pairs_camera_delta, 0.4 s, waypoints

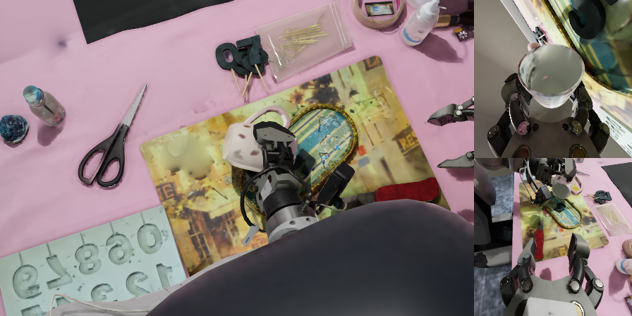R 306 -23 905, -89 23 40, -15 -96 22, 65. L 35 -18 952, -26 -72 64, -31 69 65, 81. Camera 1005, 0 -22 -98

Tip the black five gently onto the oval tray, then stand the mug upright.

R: position x=+0 y=+0 z=+0 grip=-1 | L: position x=-16 y=+6 z=-3 rotation rx=-2.5 ry=+16.9 rz=-5.6 grip=-42
